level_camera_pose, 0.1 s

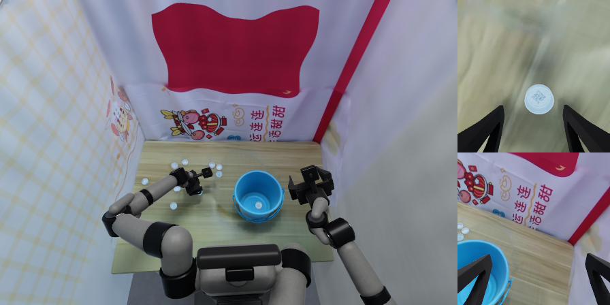R 249 750 399, -11 35 93, 93 -29 22, 89. L -161 1136 532, 24 97 10, 39 -1 -92, 56. Camera 1179, 0 84 54, 100 1 0
R562688350489535593593471522089 L460784383524597510539499408056

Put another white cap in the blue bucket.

L460785383524597509539499408057
